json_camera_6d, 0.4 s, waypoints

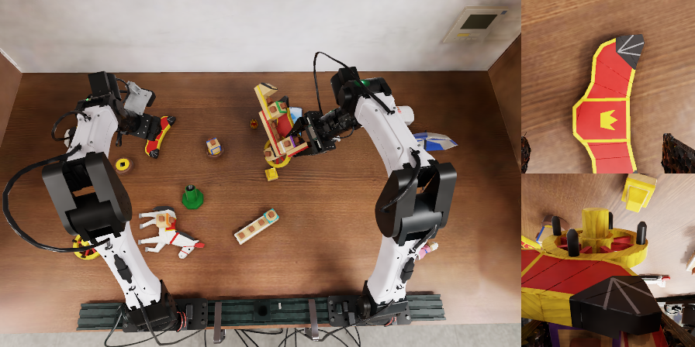R 85 -72 794, -71 36 61, 37 92 -12, 47. L -334 -139 911, 11 -3 99, 95 29 -9, 80. Camera 860, 1 -39 -92
{"right": {"position": [0.085, -0.072, 0.794], "rotation": [0.604, -0.140, 0.785, 0.369, 0.922, -0.119], "gripper": 0.047}, "left": {"position": [-0.334, -0.139, 0.911], "rotation": [0.286, -0.956, -0.062, 0.952, 0.291, -0.093], "gripper": 0.080}}

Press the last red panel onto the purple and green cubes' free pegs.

{"right": {"position": [0.070, -0.044, 0.789], "rotation": [0.669, -0.028, 0.743, 0.314, 0.916, -0.248], "gripper": 0.001}, "left": {"position": [-0.333, -0.126, 0.925], "rotation": [0.273, -0.962, -0.022, 0.955, 0.273, -0.113], "gripper": 0.080}}
